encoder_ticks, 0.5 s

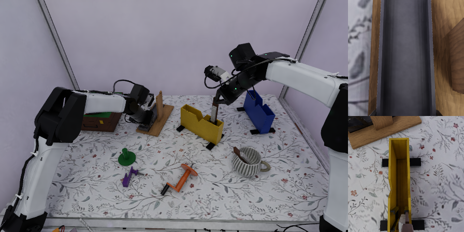R joints 25 113 108 -50 -13 -21, 445 -146 205, 37 45 -81, 77 -64 0, 10. L joints -27 135 102 -22 -5 -7, 525 154 25, 52 -17 -83, -31 -95 0, 47. Camera -166 -6 654, 76 3 -65, 3 -100 -2
2338,3330,3280,1474,1895,1811,10,1744,3581,3204,1795,1996,1968,47

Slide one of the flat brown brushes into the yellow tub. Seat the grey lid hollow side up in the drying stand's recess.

2339,3324,3148,1603,1898,1810,8,1739,3582,3197,1814,1992,1965,45
